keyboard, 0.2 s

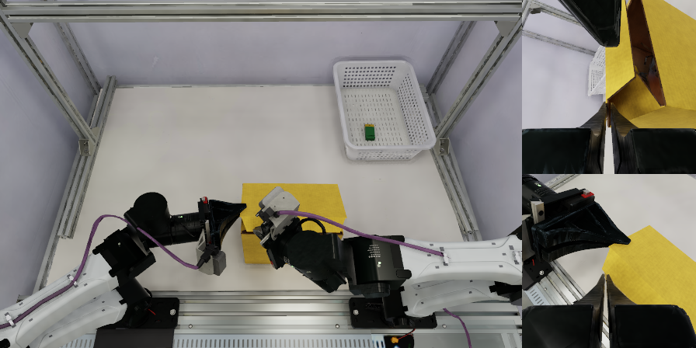R -11 666 271, -70 32 64, 68 2 73, 0. L -45 699 333, 98 11 19, -1 90 -44, 3. Camera 954, -1 86 51, 100 1 0

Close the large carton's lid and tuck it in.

R> f2 w5 L> x3
